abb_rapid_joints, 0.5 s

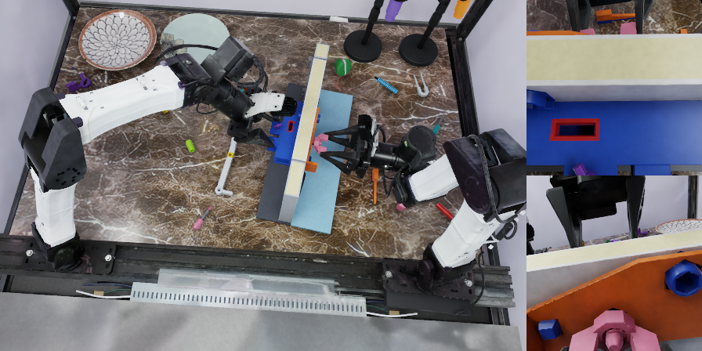R joints 22 104 20 83 -63 7, 254 -158 143, 15 99 -1, 98 -15 -15, 47. L joints -48 116 99 -41 32 40, 268 -32 164, -10 -70 -71, -99 15 0, 59. Camera -156 -26 926, 39 1 -92, 6 -100 2
T_ROB_R: MoveAbsJ [21.9,103.6,19.8,83.3,-62.9,7.2], vmax, fine, tool0;
T_ROB_R: g_MoveTo 47.2;
T_ROB_L: MoveAbsJ [-48.2,116.3,98.9,-40.5,32.2,40.4], vmax, fine, tool0;
T_ROB_L: g_MoveTo 59.1;

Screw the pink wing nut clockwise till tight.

T_ROB_R: MoveAbsJ [22.4,104.1,20.4,83.3,-62.5,80.6], vmax, fine, tool0;
T_ROB_R: g_MoveTo 35.5;
T_ROB_L: g_MoveTo 47.2;
